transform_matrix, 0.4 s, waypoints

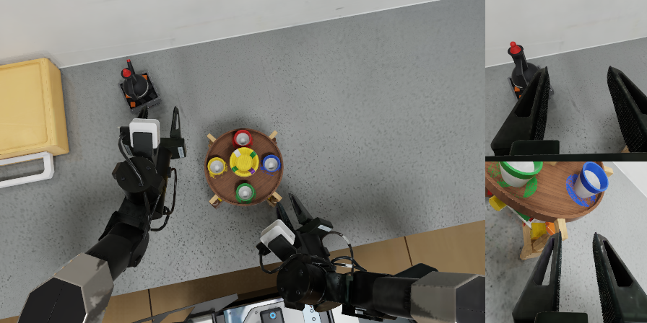R 253 -69 162, 89 11 -45, 36 -79 50, 24. L 461 130 205, 94 -22 -25, -24 -97 -2, 48. Camera 199 27 902, 20 -4 -98, -20 -98 0
right matrix: 0.297 0.356 0.886 0.253 0.607 -0.787 0.112 -0.069 0.737 0.504 -0.450 0.162; gripper: 0.024
left matrix: 0.242 -0.236 0.941 0.461 -0.074 -0.972 -0.225 0.130 0.967 -0.016 -0.253 0.205; gripper: 0.048

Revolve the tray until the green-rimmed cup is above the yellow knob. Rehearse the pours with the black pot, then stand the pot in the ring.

right matrix: 0.285 0.353 0.891 0.253 0.602 -0.789 0.121 -0.063 0.746 0.502 -0.437 0.165; gripper: 0.026
left matrix: 0.110 -0.027 0.994 0.519 -0.010 -1.000 -0.026 0.183 0.994 -0.007 -0.110 0.141; gripper: 0.041
